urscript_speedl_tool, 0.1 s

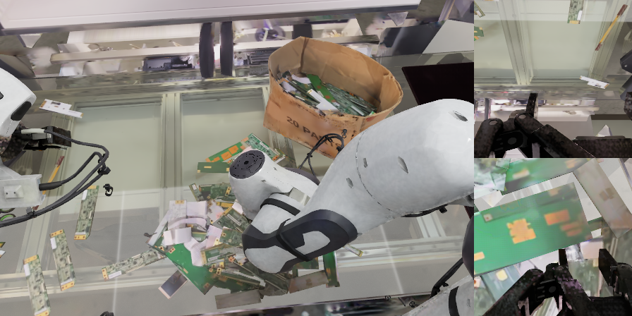R 113 892 310, 28 95 -14, -33 -5 -94, 38. L -354 562 390, -5 88 47, -99 0 -10, 88. Camera 950, 0 84 55, 100 0 0

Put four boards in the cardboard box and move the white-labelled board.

speedl(in_tool([0.002, 0.006, 0.001, 0.00, 0.00, 0.00]), a=5) # right
rq_move(255) # right
speedl(in_tool([0.000, 0.000, 0.000, 0.00, 0.00, 0.00]), a=5) # left
rq_move(0) # left
